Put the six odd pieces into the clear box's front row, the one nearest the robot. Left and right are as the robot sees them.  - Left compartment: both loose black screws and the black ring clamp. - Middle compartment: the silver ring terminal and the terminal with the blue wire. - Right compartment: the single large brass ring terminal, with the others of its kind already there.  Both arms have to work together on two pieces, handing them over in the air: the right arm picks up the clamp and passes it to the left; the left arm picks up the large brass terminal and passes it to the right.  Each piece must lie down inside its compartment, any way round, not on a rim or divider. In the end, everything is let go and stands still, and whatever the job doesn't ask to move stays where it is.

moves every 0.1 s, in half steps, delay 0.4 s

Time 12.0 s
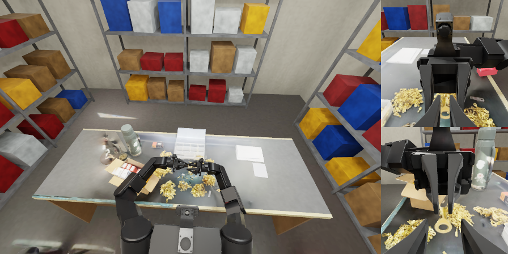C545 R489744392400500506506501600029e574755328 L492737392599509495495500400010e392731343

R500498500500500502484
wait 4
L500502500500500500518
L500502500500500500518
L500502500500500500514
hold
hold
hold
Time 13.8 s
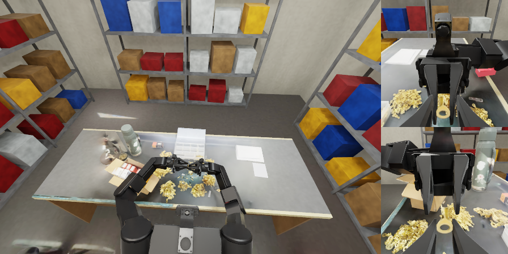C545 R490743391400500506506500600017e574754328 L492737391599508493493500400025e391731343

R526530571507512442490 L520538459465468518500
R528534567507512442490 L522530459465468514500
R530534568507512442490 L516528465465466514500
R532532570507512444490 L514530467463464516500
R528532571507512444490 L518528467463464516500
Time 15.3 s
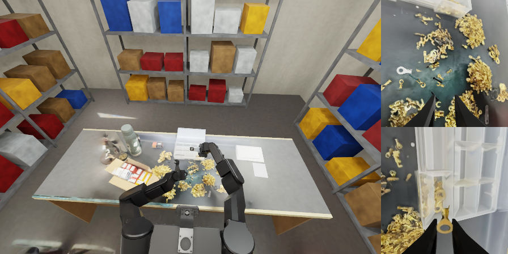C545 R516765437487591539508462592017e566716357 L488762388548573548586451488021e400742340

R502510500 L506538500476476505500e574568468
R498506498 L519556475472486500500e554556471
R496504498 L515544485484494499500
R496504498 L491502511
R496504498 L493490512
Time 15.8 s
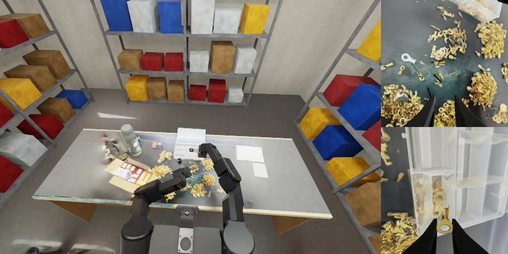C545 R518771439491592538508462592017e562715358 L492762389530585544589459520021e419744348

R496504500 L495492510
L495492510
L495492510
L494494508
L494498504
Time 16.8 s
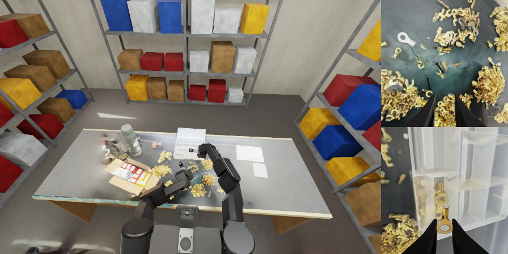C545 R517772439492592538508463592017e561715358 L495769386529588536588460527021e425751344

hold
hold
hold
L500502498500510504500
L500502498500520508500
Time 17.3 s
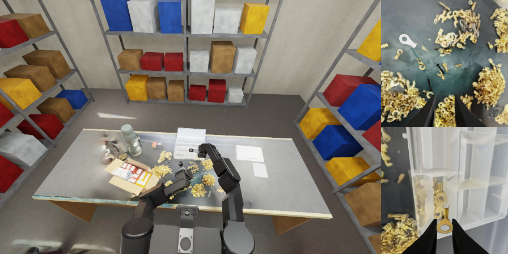C545 R517772439492592538508463592017e561714358 L494768386529588537588460527021e425750345

L500502498501536516500e471466520
L502500498503550522500e463452528
L496496502509554526500
L502502492505554522500
L501508488503554524500
L500506492503554524500e474430535
L500502498503552524500e478416541
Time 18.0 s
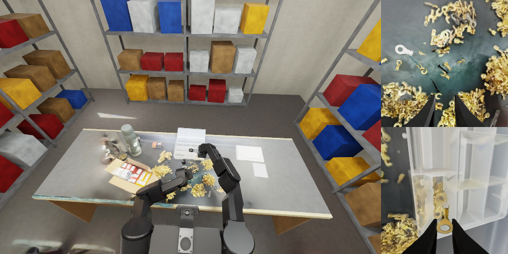C545 R517772439492592538508463592017e561714358 L494769387527591530596472500021e420744348

L490500509510552528500
L498508498503552526500
L497516490501552526500e500432528
L496510496503552526500e504418532
L488502509510552528500
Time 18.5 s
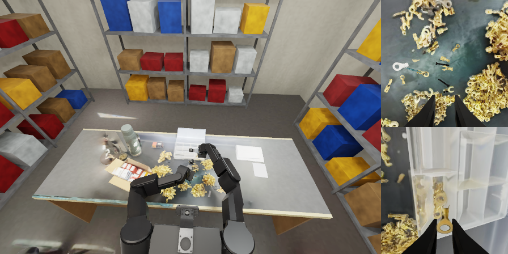C545 R517772439492592538508463592017e561714358 L495768386521595522587492451021e413730355

L494512500501552518500
L498522492497554514500e505444516
L492520500497554512500e509438516
L488512509501556514500
L492516506499550510500
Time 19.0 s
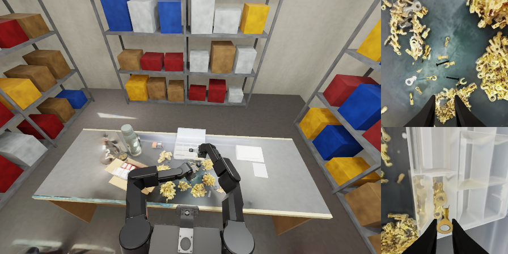C545 R517772439492592538508463592017e561714358 L495768386511598518551510415021e413714362

L494524498497552512500
L500520500497556510500e535464514
L510514501499556510500e547466515
L514512499501558512500
L516516493497558510500
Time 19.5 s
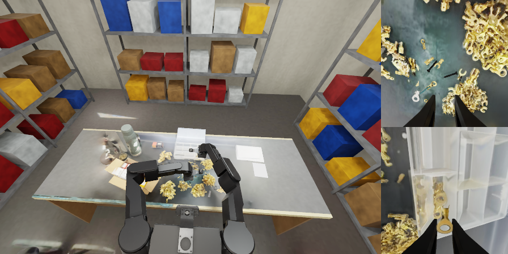C545 R517772439492592538508463592017e561714358 L494772385511599510501510400021e415702365

L512518495499556510500
L514514497499556510500
L516512493496558508500
L518512493496558508500
L524506491494542504500
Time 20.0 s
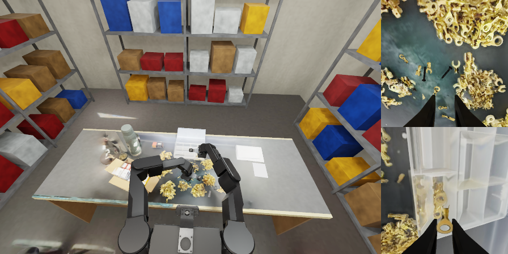C545 R517772439492592538508463592017e561714358 L493775385506600504449507414021e423696367

L529508484494530500500
L525516479494522500500
L522516471492514498500e528490502
L521512479496510500500e526482503
L507506488500510506500
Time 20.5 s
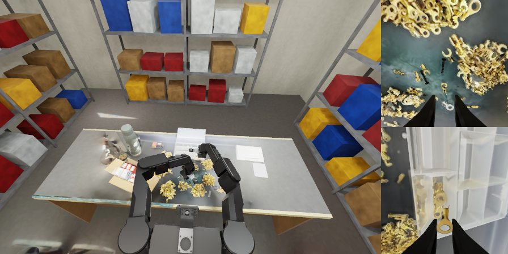C545 R517772439492592538508463592017e561714358 L492775388499600503416501446021e431695369

L517502487500506500500
L515502483
L517504481498506500500
L513502487
L508502492
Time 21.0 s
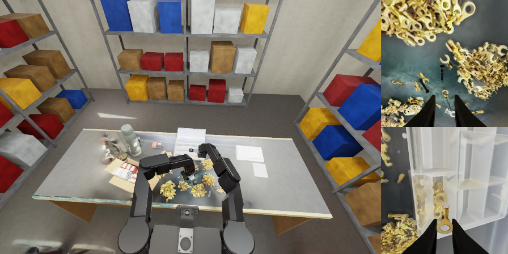C545 R517772439492592538508463592017e561714358 L493778387499600500413500451021e433695369

L502504496
L500504498
hold
R500508498 L500508498
R500518496 L500514498
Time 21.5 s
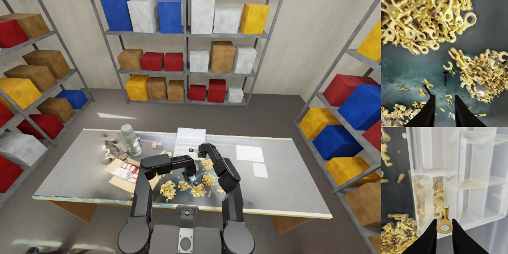C545 R517772439492592538508463592017e561714359 L495777385500600500412500453021e435695369

R500528496 L498518498
R500536496 L500522494e516488501
R502534494 L500520494e518480501
R502532492 L492508502
R502530496 L501494510
R502532494 L500500506
R502532496 L500504506
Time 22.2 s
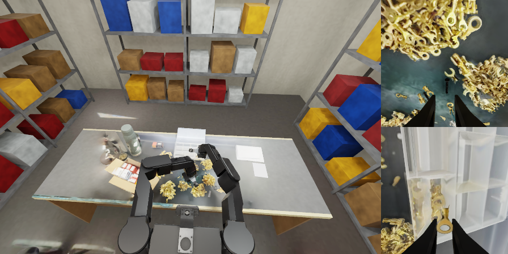C545 R517774440491591539507461592017e560714359 L495781384500600499412499453021e436696369

R504528498 L500506504e512484501
R506526498 L500506502e514482501
R504516498 L494500506
R504510498 L500496508
R500504498500500500514 L500498506
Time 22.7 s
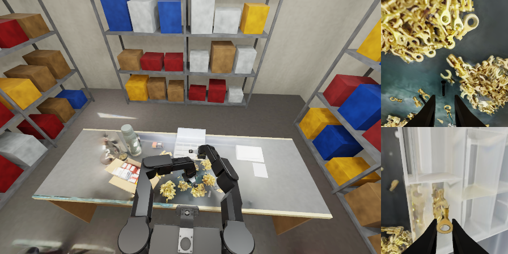C545 R517778441491592539507461592017e557714359 L495782384500600499412500453021e437694369

R502504498500500500506 L500498506
R500504498 L500498506
R500504498 L498498506
R500504498 L498498506
R500504498 L498498506
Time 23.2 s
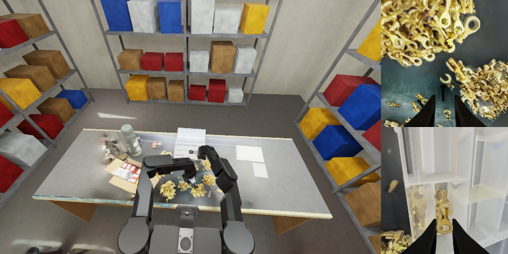C545 R517780441492592538508462592021e556714359 L495783384499600499411499453021e439693369

R502504498 L500498504
R502504498 L500498504
R504504498
R502504498
R500504498
R500504498
R502504498
R502504498
R500504498
R500504498
R500504498
R500504498
L500506498
L500512498
L500512496
L500516494
L500520494
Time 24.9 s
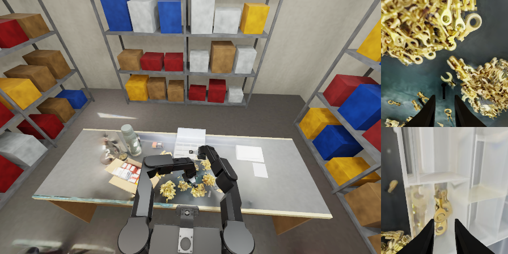C545 R517780441492592538508462592023e556714359 L495783384499600500411499454021e439692369

L500522492
L499524486
L499522486
L499518486e506506500
L499514488
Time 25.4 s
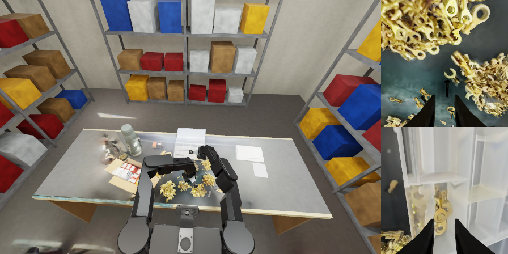C545 R517780441492592538508462592023e556714359 L495784386499600502411500454021e439693369

L497508488
L499508490
L499508490
L500506492
L500504492
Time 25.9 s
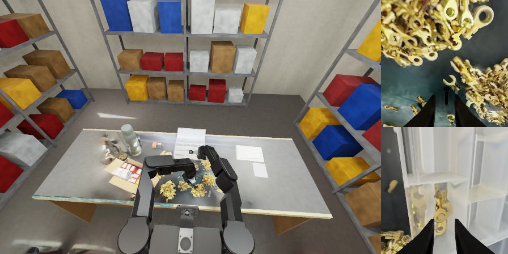C545 R517780441492592539508462592023e556714359 L495786385499600502411500454021e440693369

L500504492
L500504494
L500504494
L500504494
L500504498498500500479
L500504498498500500479
L498504502500500500492
hold
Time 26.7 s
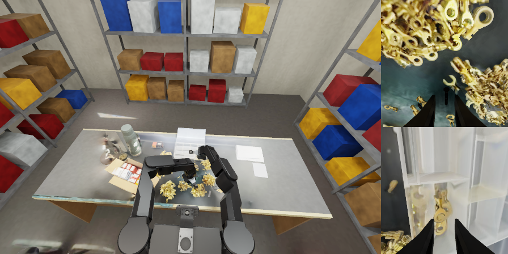C545 R517780441492592539508462592023e556714359 L495786385499600501412500453021e440693369

hold
hold
hold
hold
hold
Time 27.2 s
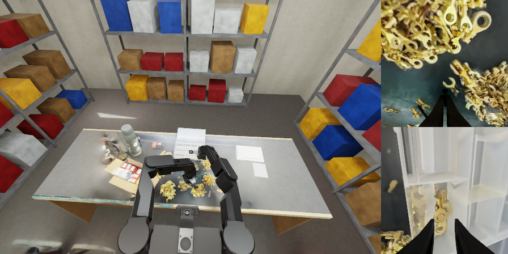C545 R517780441492592538508462592023e556714359 L495786385500600500411500453003e440693369

hold
R500492502
R500482504
R500466508 L498484502502496500497
R501452512 L498466502502492500497
R497430512500508504500 L495430520510476493497
R499408518500518504500 L490398541519460489497
R516406497500534508500 L471412590525456487497
R528416470499546512500 L458446612521458487497
R543460436497548516500 L456474615517456489497
R553518403487550515500 L452476619517454489497
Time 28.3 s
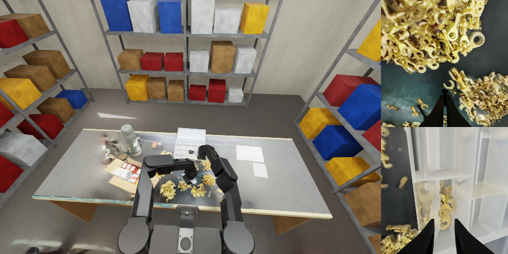C545 R518778438495594534511467594023e558716358 L496781383500600500418501443003e438691369

R551520399489550515500 L453476621517452489497
R545492409493550514500 L450480619515452489497
R571486412494544494500e625410475 L448484617515452487497
R558466423496544498500 L450484615515452487497e492522500
R534454424500542502500 L452484613515454489497
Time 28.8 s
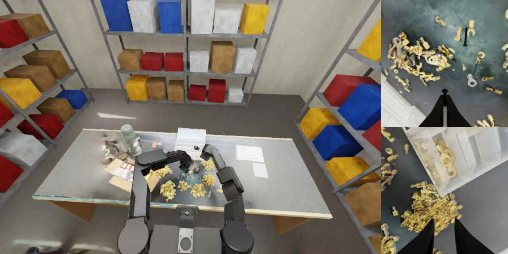C545 R527767425501597525556479580023e571729349 L489771406506598519443519420003e430686368

R519466411496542506500e557432483 L454486613517452487497
R519474403494542504500e549438481 L472502582514468491497
R525470408494544502500 L487520547506482494497
R511478407492544508518 L493526520502490498497
R505488410492546508518 L495522510
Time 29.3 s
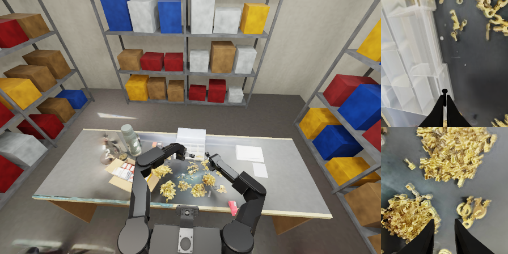C545 R540772396503600509592494539023e596719340 L477768436503593536483536408003e431690369

R504512434494526506511e517494485 L496506506
R502530460496506502500 L496498506
R505530480 L498498504
R503528488 L498498504
R503520490e502496500 L498498504
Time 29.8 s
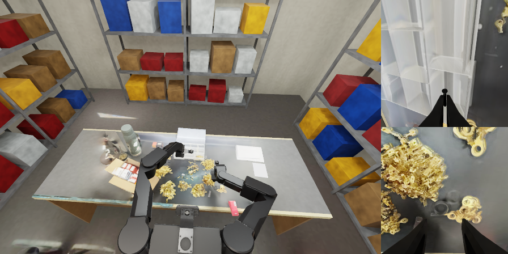C545 R544770376501600502600499500039e603714335 L476773442503592538490538408003e435693369

R504512494e502490502 L498498504
R508500500
R507488514
R507486514
R507486514
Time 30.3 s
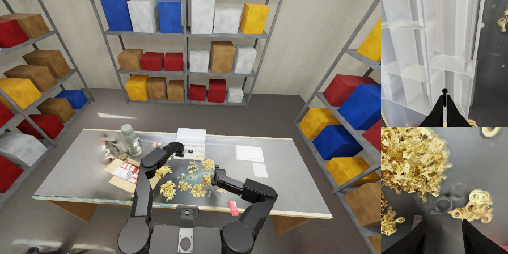C545 R544776372500600500600500499039e604715334 L476773442503592538491538408003e435693369

R507488512
R505488512
R503488512
R501490510
R500494504
R500496502
hold
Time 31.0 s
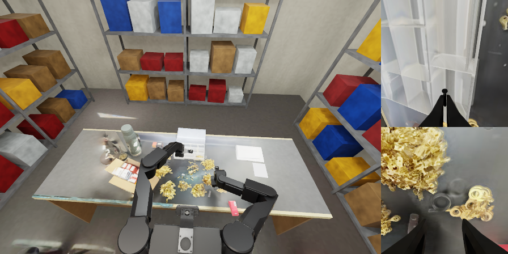C545 R544777371500600499600500499039e604714334 L475773442503592538491539408003e435693369

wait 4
R500508500 L500510500
R500516500 L500520500
R500522498 L500528500
R502528494e496492506 L498530502
R499528490e496488508 L496518502
R506520492 L492514504
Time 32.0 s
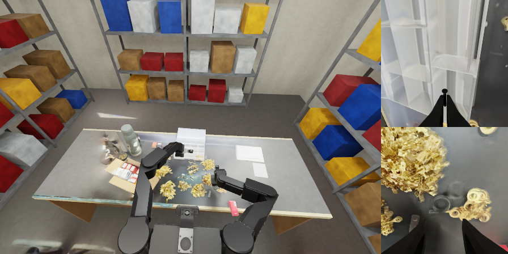C545 R544775372500600501600500499039e604714335 L476774443503592539491539408003e436694369

R504512502 L490514507
R502516496 L492516504
R502518494 L494518502
R500520492e496494506 L492518504
R500522492e496492506 L492516504
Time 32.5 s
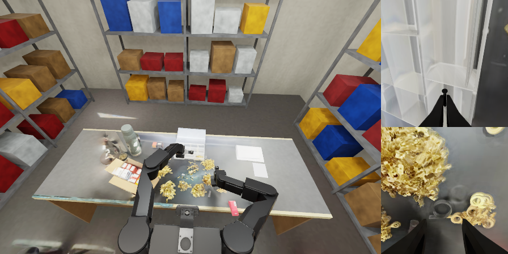C545 R544778373500600501600500498039e604712336 L477778444504592539492539408003e439697369

R504516494 L490512503
R502510500 L490506499
R500512496 L492504498498500504514
R500512496 L494504498498502502507
R500510494 L494502500500500502505
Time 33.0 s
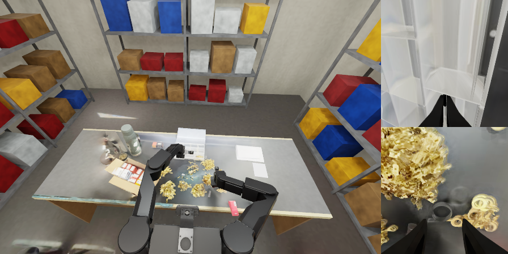C545 R544780372499600500600501498039e603712336 L477781445504592539492539408003e443698369

R500510494 L492502498
R498510494 L496502498
R498510496 L496502498
R500506496 L496500500
R498504496
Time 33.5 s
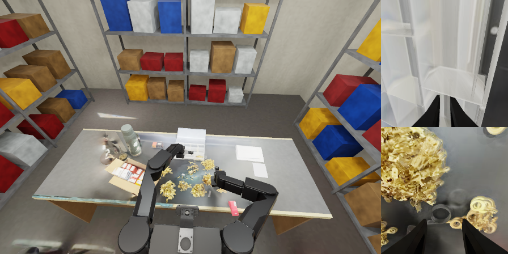C545 R545781372500600501600500498039e603711336 L476781445503592539492539408011e444699369

R498504496
R498504496
R498504496
R498504496 L496500500
R498504496 L496500500
R498502498 L494500502
R498504498 L494500502
R498502498 L494500502
L494500502
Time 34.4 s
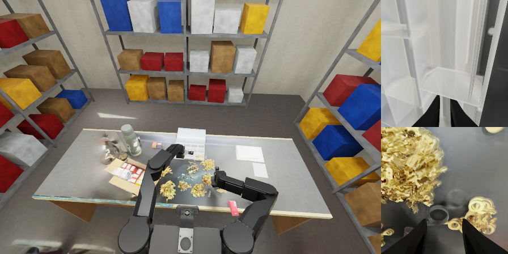C545 R545781372501600500600499498039e603711336 L477782444503592538491539408011e444699369

L496500502
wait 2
R494504498500490500496
R488506499500480500500
R492506498500484500500
R500504504502494500500
R504506508
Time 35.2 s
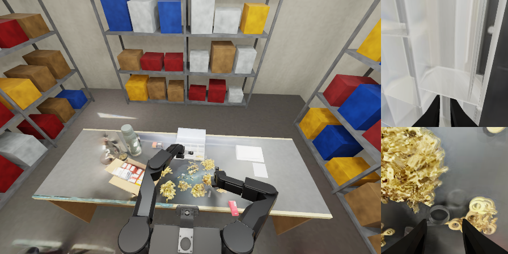C545 R545782372500600500600500500039e603711336 L476782444503592538491539408011e444699369

R504510506
R504514504
R502516500
R502518494
R501520490
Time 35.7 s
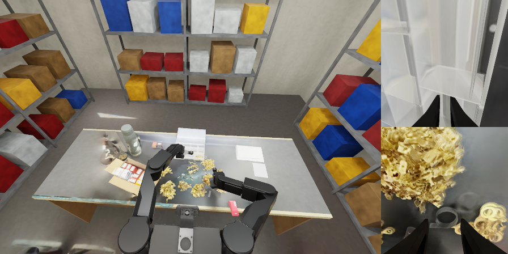C545 R543784372500600501600500509036e603712337 L476782445503592539491539408011e444699369

R501524488
R501522486e496506500
R501520486e498504502
R501512488
R500504498
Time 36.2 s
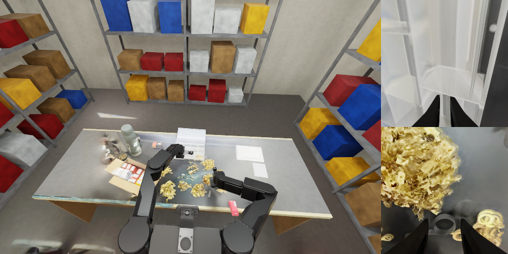C545 R543784374500600502600500509036e602712337 L476782445503592539491539408011e444699369

R500500500
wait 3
R500500500500500500464
R500502500500500500464
R504502500500500500476
R502502500500500500476
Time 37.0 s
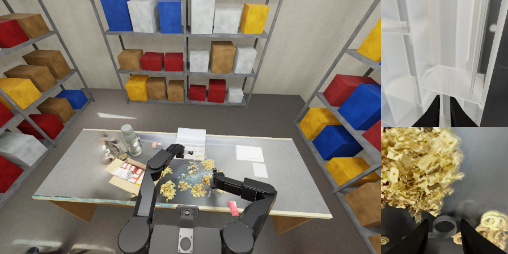C545 R543786372500600501600500509036e602712337 L476782445503592539491539408011e444699369

R504502500500502500476
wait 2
R502484500506496502490 L500490504
R502466500510490503490 L500482508
R500444500527474511490 L503468512
R498422508543460518490 L509454512
R492416506545458520490 L517436513502502496500
R481416515549460519490 L515420515499502490500
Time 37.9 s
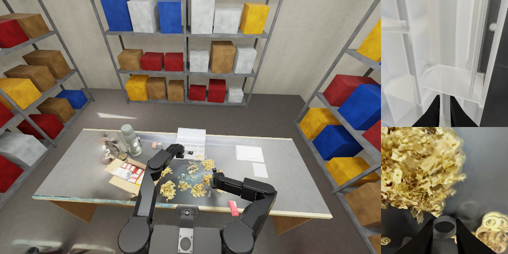C545 R543786372499600502599501510025e603712336 L475782445503592538492538408011e444698369

R461424518547458519490 L514414497491496474500
R455432517547458519490 L509414481482492461500
R455438519547458519490e520498469 L492424458477492453500
R455444515543460518490e517504473 L491432442475488451500
R457458510541462518490 L498440424475494449535
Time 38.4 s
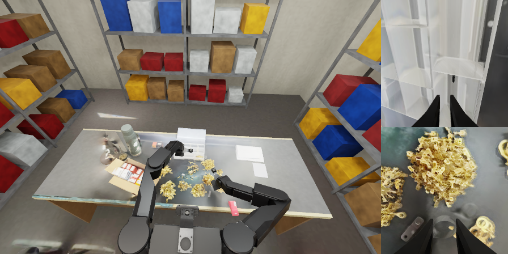C545 R539774374479592532589505545025e613707326 L477774444506594533493534406011e441695369

R456478500537462516490 L509450415473496449535
R464480508535464516490 L511462407471496452521
R467480512535464516490 L505462412473496453500
R469480518537466514490 L503452412473496451500
R463478518539464514490 L501452414473494451500e415542451
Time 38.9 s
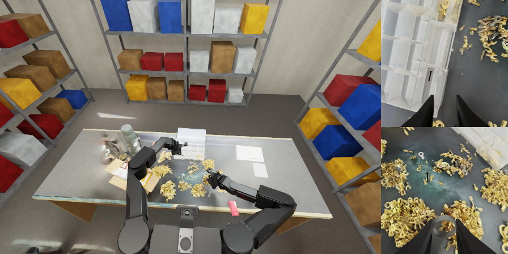C545 R524758379446566552563491577025e617705321 L477758430544589513513508401033e417693366

R453472519539462516490 L501454412473496453500e421546446
R449466521539462518490 L503454408473496451500
R451460525541462518490e470522534 L505452414473494451500
R454456531543464516490e466520538 L505450416473494451500
R454452533543466520490 L524462431473494453500
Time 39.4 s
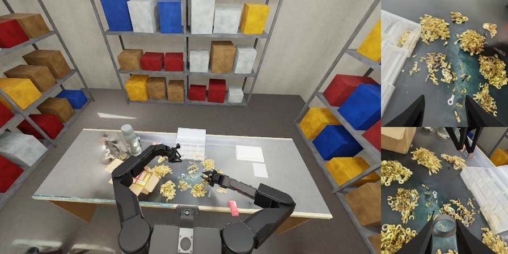C545 R513750381419536546535467588025e616706323 L479749409578563497517474405045e395701356

R451464525541462518490 L541468442473494451500
R463466526533472512490 L546478463480498461500
R474464529525484509490 L545486479484500473500
R487462523520490505490 L542480494491500480500
R491466521514496503490 L532482494497500486500
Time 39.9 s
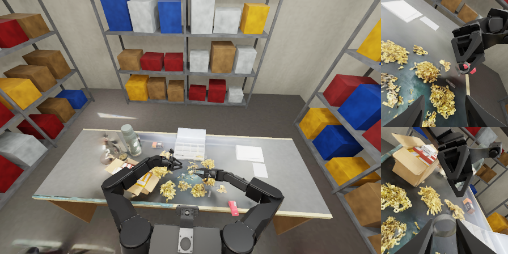C545 R500742383402508518509439578025e608711332 L483740391598521494507444417045e383711345

R493470514510498501490 L516486499500500492500
R497470512508498502490 L510490499
R497470510508500502490 L510486499
R497472510508500502490 L508486500
R496472508508498502490 L508486500
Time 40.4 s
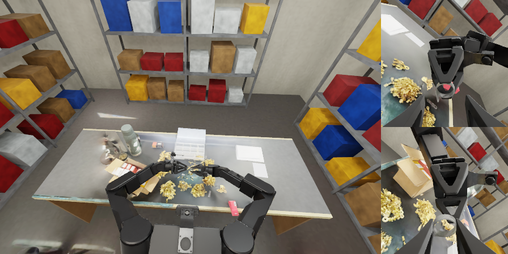C545 R495740385400501506504430571025e601712338 L490739388600503495498435424045e386719345

R496472508508500500490 L508486500
R496478508506500500490 L506488500
R498486500 L504492500
R498496498 L502496500
R498496498 L500496500
